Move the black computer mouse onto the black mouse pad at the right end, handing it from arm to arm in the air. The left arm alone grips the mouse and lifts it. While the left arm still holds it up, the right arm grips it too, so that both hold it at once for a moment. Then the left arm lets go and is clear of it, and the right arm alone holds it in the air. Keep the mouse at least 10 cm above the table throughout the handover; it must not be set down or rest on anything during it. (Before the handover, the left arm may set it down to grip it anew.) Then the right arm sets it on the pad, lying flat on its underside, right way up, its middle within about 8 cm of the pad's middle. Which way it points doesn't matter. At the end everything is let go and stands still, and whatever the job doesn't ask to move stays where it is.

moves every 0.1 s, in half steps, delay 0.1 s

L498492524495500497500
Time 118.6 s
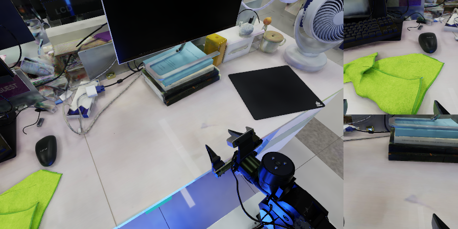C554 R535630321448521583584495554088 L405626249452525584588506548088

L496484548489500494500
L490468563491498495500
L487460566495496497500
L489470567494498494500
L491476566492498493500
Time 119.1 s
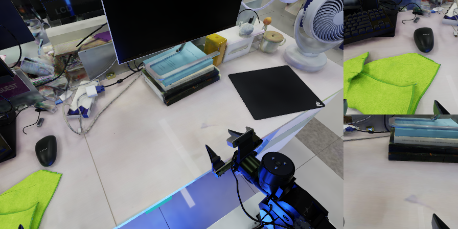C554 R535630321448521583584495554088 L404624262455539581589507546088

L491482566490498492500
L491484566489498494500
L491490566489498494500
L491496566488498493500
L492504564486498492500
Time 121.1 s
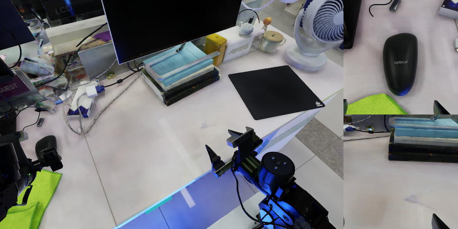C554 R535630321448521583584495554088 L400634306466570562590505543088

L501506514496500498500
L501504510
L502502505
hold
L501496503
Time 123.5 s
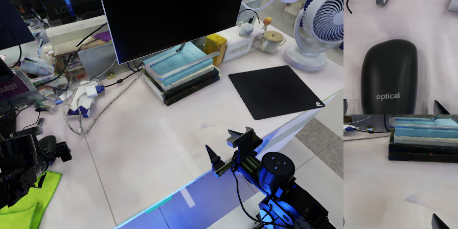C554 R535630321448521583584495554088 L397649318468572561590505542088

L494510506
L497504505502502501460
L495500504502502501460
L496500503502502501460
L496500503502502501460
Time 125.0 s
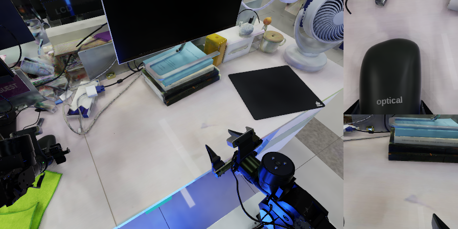C554 R535630321448521583584495554088 L397644318470572562592505539059

L531430497501524498490
L537436495499528497490
R482482504497486494500 L546438495499536497490
R464462508495472488500 L551438498500540496490
R450438509498462487500 L556444499502542496490
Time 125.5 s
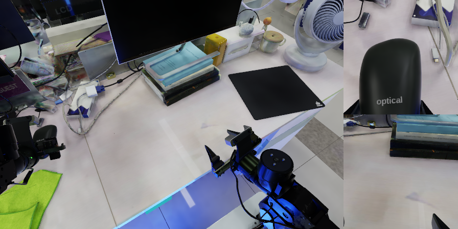C554 R532629322444528578580494560088 L405631318486573567598503518059

R448434508500460488500 L558450498502544496490
R449444506499460486500 L558456498502544496490
R447448505497460485500 L560456499505546496490
R448454503495460484500 L560460499506546494490
R448456503495460484500 L562462500506546494490
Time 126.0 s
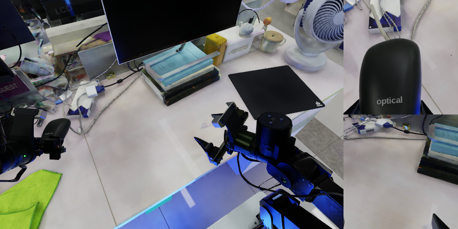C554 R520616324426538556557489581088 L416622317510572569599500486059

R449458502495460484500 L562464500507546495490
R447460501495460484500 L564468499507546495490
R445462500493460485500 L564476499507546492490
R445464497493462485500 L564478499507546492490
R446466495493462485500 L563480498507546492490
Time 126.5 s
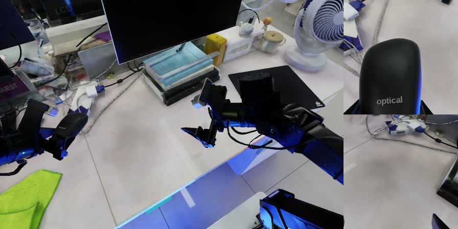C554 R508606327419550531530489595088 L428616318535567565589498454059

R444468494493460483500 L564478496508546490490
R442472493493460485500 L566480495508546489490
R443476492493462485500 L566480495510546490490
R441478491491464484500 L566482495510546490490
R440480490491464484500 L565482494511546488490
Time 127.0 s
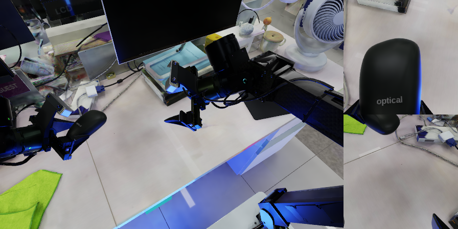C554 R493599328421561505500492600088 L441613319557561554569499428059

R466490488494476490500 L545486493508530490490
R471496486493480492500 L541488493506528489490
R466492488495480493500 L540486494508528489490
R460492490494478494500 L545486493507530488490
R479496488493486496500 L533488490503520490490
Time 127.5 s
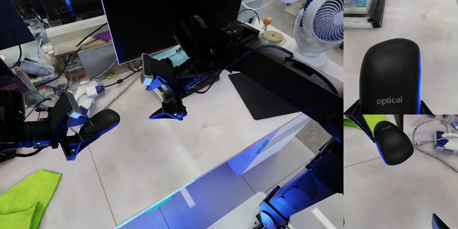C554 R483597327427567490482495598088 L449613319570556544552501415059

R483496489495488497500 L527486492503516490490
R482496488496490498500 L524486493503516490490
R481498489496490498500 L527486492504516489490
R484498491495492497500 L527488492503516490490
R486498492495492497500 L524486493503514490490
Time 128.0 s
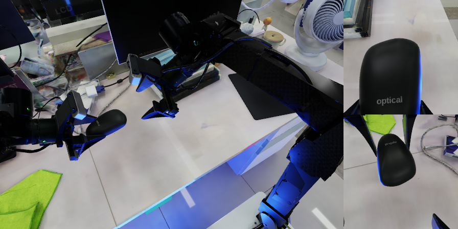C554 R479597327429569484476498597088 L452612320575553539544503410059

R485498490496492498500 L523488492503514490490
R485498490496492498500 L523486492501514489490
R490496490496492498500 L521486491501512489490
R498498492496496498500 L516488491500508491490
R502498492 L512488491500506491490
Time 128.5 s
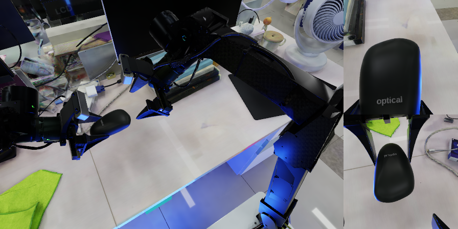C554 R476597327431570480471499596088 L455612320578551535539505408059

R501498494 L511488492499504493490
R501498494 L511488492498504492490
R501498494 L511488492498504492490
R501496494 L508490493499504493490
R500496496 L505494496
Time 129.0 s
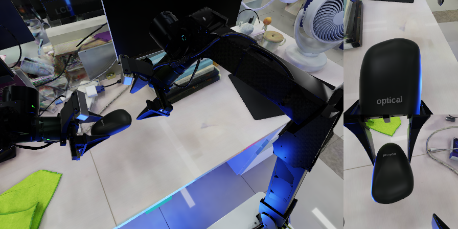C554 R476597326432570479471500596088 L456611319580549534537503407059

R499496497 L502496496
L501498498
hold
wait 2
R484514496500496500500
R470530493498492499500
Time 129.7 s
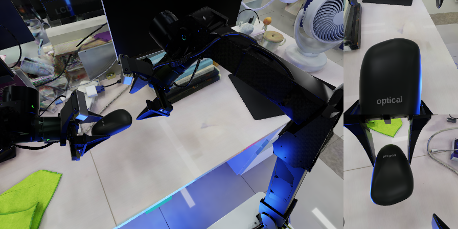C554 R475597325432570479470500595088 L456611319581548533537503407059

R463540493498494499500
R469538494
R474528497500500500500
R483518502
R487518502
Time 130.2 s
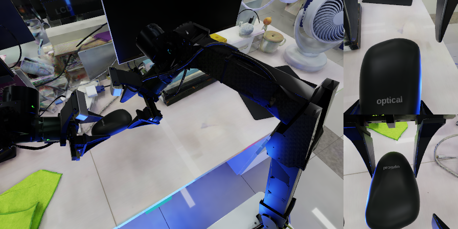C554 R469603323432569475466501594088 L456611319581548533537503407059

R487518502
R487520502
R487520502
R489520503
R489518503
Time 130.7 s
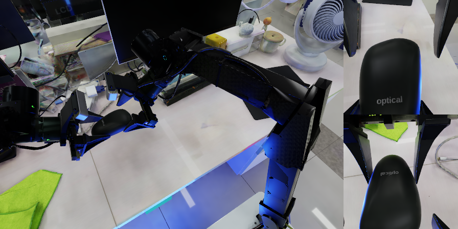C554 R466606322432569475466501594088 L456611319581548533537503407059

R491518504
R494514503501500498460
R498510504501500498460
R500508504501502498460
R501506503501502498460
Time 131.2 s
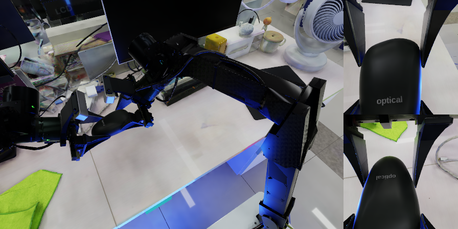C554 R465607322432569475466501594064 L456611319581548533536503407059

R501506503501500498460
R501506503501500498460
R501504503
R502504501
R502504501
R501504503
R501504503
R502504501
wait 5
L500500500500500500529
L500500500500500500529
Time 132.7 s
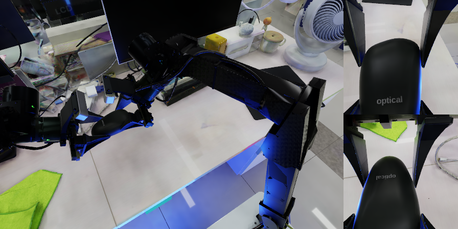C554 R465608322433570475466501594064 L456611319581548533537503407062

L500500500500500500525
R492484498499498506490 L499506497496498503506
R492484498500498509490 L499506497
R493486496499498506490 L498506499
R496492498 L498506499
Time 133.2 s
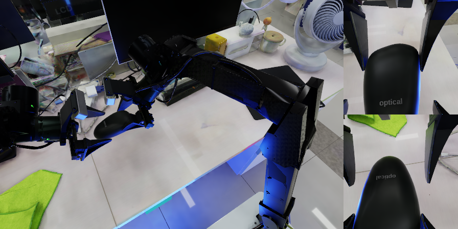C554 R465609322434571475467502594064 L456610319581548534536504407086

R498492499 L479494488
R498496499 L461482479
L448474469
L449472465
R521500507502516501490 L457474458
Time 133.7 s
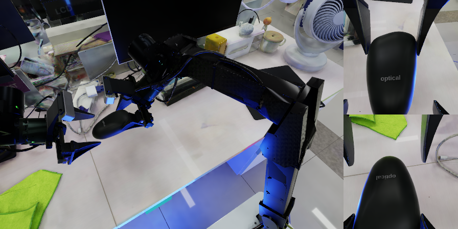C554 R465608322433570475466501594064 L448607314580550534538503408086

R544502515502532501490 L460476456
R556500526505544503490 L462478452
R555500537507548504490 L461482451
R553502536505548503490 L463486448
R554502534505548503490 L465488447
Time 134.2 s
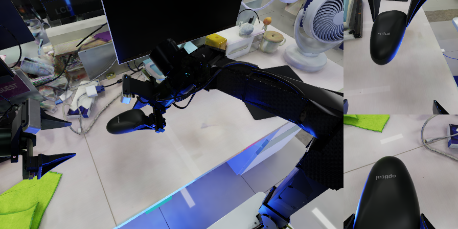C554 R477609325428569495494500600064 L437603304580550534538503407086

R556502535506548501490 L483490465
R556502535506548501490 L497494485
R558502536506548501490 L505498496
R559500537505548503490 L505498498
R559500537505548503490 L505496498
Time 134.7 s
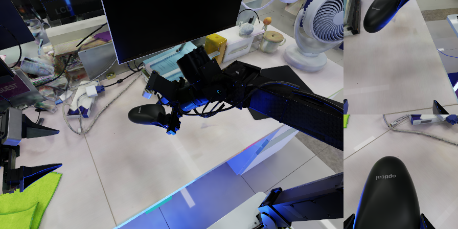C554 R491609330430568522528498596064 L434602300580550534537503407086

R560502535505548503490 L504496500
R560502535506548501490
R562502536506550501490
R562500536506550501490
R564500537506550501490
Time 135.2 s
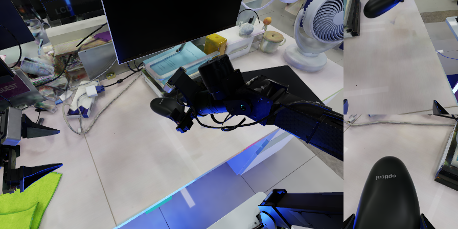C554 R504610335441567545558496581064 L435602299581549534537503407087

R564500537506550501490
R565500536506550501490
R568500535506550501490
R568500535508550502490
R568500535508552502490
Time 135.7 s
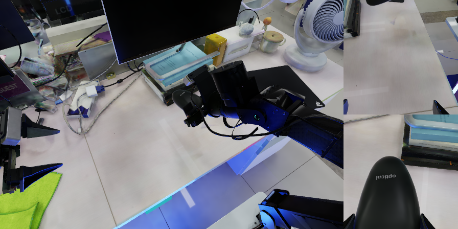C554 R518611340459566563582496557064 L435602300581549534537503407087

R569498536508552502490
R572498535506552501490
R571498532507552499490
R572500530507552499490
R575500530507552499490
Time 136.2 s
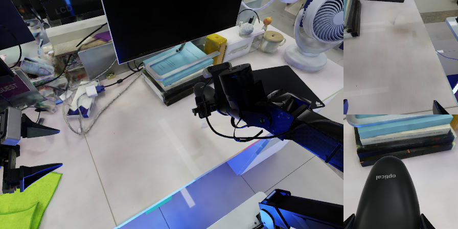C554 R532612346483564575597496525064 L435602300581549534537503407087

R576500528507552499490
R574502527507552499490
R575502525505552498490
R577502526505552498490
R578498524505552498490
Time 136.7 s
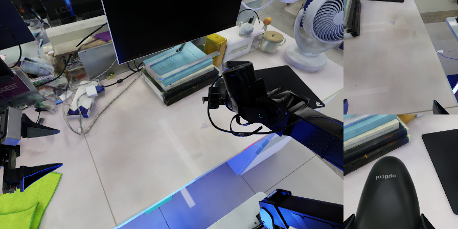C554 R546613350509563577600497491064 L435602300581549534537503407087

R577494526508552498490
R576494523508552498490
R577494522508552498490
R554492514507536495490
R551492512507534495490
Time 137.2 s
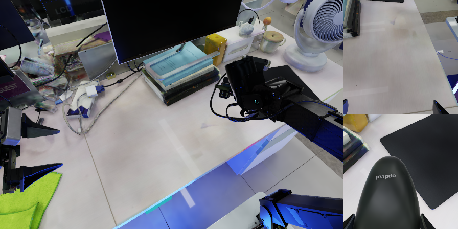C554 R560614355532562572591499460064 L435602300581549534537503407087

R550494513506534494490
R554494514506536494490
R540492506506524494490
R536490506506522494490
R535490508506522494490
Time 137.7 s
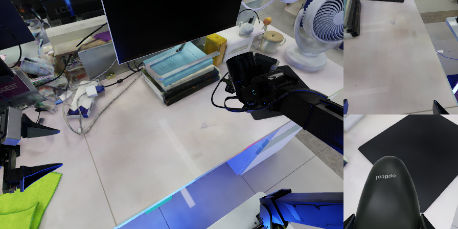C554 R565614357542562566584501446064 L435602300581549534537503407087

R536492506504522493490
R535492503505520491490
R532492504505520491490
R534490505505520491490
R534490505505520491490
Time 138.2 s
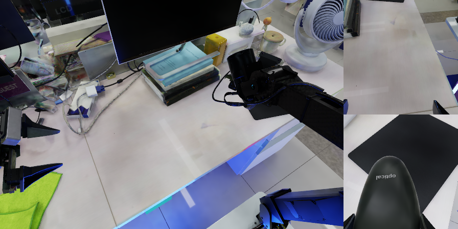C554 R569615358548562562578501438064 L435602300581549534537503407087

R529490502505516491490
R521490500505512491490
R517490498505508491490
R516490500505508491490
R516490500503508490490
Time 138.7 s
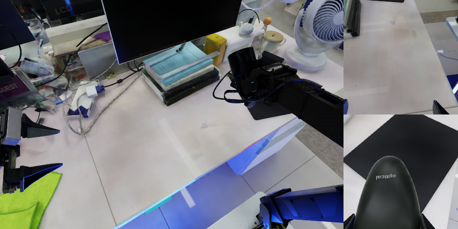C554 R571615359550562561576501435064 L435602300581549534537503407087

R516490500503508490490
R513492501503506495490
R507494499
R504496500
hold
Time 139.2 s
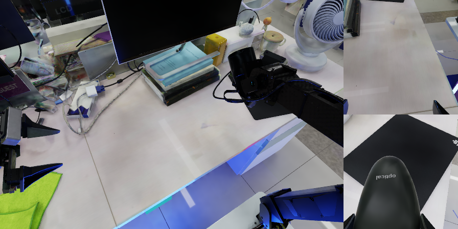C554 R573614359554559560574500433064 L435602300581549534537503407087

hold
hold
R520508518502500496490
R539518533505500496490
R549528543503498495490
R544532545502496496490
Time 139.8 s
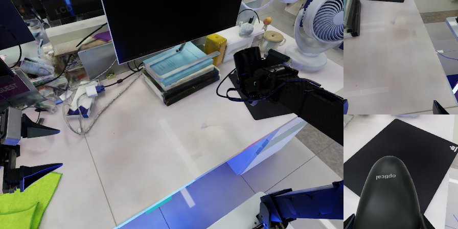C554 R580615363558556560572500431064 L435602300581549534537503407087

R540532547504494497490
R541534545505494496490
R541536545505494496490
R540536547505494496490
R540536547504494497490
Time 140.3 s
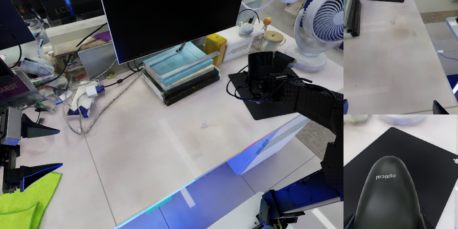C554 R592623373560551561572499431064 L435602300581549534537503407087

R539538546505494498490
R538540543505494498490
R536542543506494497490
R534546542505494496490
R531548540504494497490
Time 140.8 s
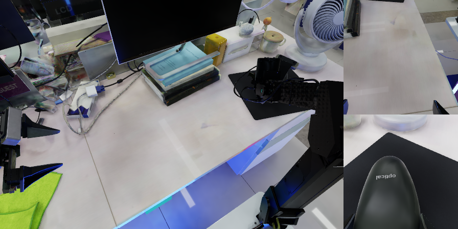C554 R602633382562547563572498430064 L435602300581549534537503407087

R515530527503494499490
R510526524504494500490
R509526525507494499490
R511536522504494500490
R505522516502494501490
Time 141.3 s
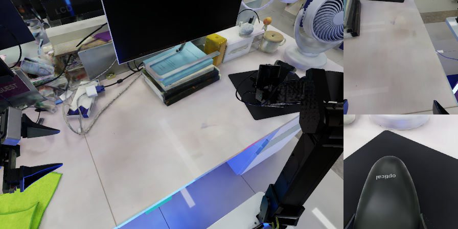C554 R607641386562545564572498431064 L435602300581549534537503407087

R499518511502494501490
R497520510502494501490
R497522510502494501490
R496522507501494503490
R497520505
